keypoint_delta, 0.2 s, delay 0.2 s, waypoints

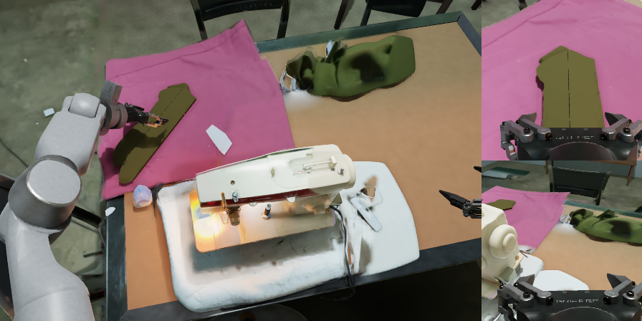R 466 646 286, -41 58 70, 85 -3 52, 102. L -281 897 630, 37 76 53, 87 -8 -49, 100. Camera 948, 0 89 46, 100 0 0

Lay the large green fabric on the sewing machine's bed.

L500513497508494496500502500
